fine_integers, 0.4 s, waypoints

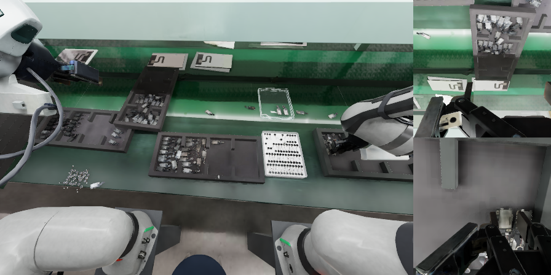R 369 -509 31, 0 3 -100, -9 100 3, 30. L 350 366 400, 51 -1 -86, 0 100 -2, 88. Camera 43 10 704, 47 7 -88, 8 -100 -3
36934,-50907,3100,-1403,31353,523,3001,34991,36559,40048,-106,26048,-222,8786

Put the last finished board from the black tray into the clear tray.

37152,-50979,2426,-1033,31374,520,2995,34990,36556,40049,-105,26048,-223,8793
